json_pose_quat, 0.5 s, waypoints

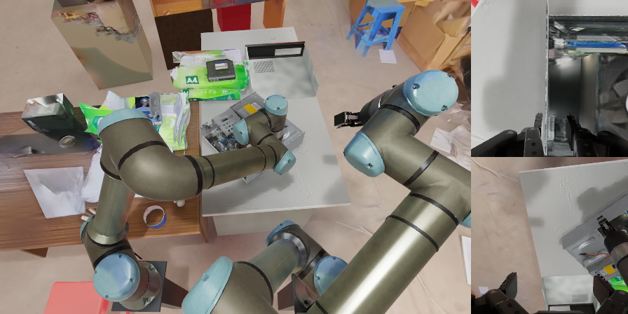R 368 -364 434, 49 -3 -87, 2 100 -2, 88. L 483 -169 69, -3 -3 -100, 77 64 -5, 30. Camera -105 -45 1027, 53 2 -85, 1 -100 -2
{"right": {"position": [0.368, -0.364, 0.434], "rotation": [0.251, 0.010, 0.968, -0.011], "gripper": 0.088}, "left": {"position": [0.483, -0.169, 0.069], "rotation": [0.009, -0.425, -0.905, 0.021], "gripper": 0.030}}

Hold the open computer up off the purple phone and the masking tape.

{"left": {"position": [0.484, -0.168, 0.075], "rotation": [0.014, -0.425, -0.905, 0.029], "gripper": 0.000}}
